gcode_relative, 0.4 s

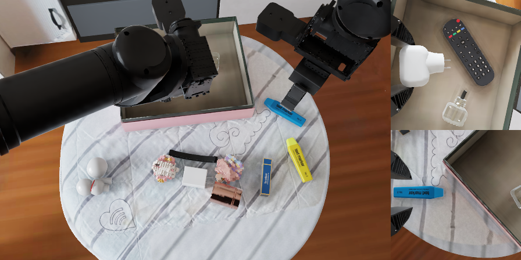R 475 -231 81, 6 6 -100, 70 -71 0, 39. L 529 -9 73, 26 4 -96, 15 -99 0, 55. Camera 157 28 754, 38 -7 -92, -17 -99 0

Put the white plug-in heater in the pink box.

T1 G91 G1 X0.0 Y0.0 Z0.0 A0.0 B0.0 C0.0 S38.5
T2 G91 G1 X5.9 Y0.8 Z-31.5 A0.0 B-0.2 C-0.1 S13.4
